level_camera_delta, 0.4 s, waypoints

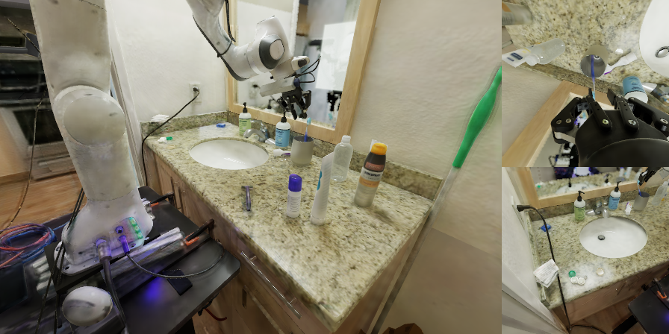R 197 191 840, 44 89 13, -72 26 64, 41. Camera 383, 1 45 89, 100 -1 0

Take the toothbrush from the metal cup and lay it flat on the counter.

R538560506500506498499
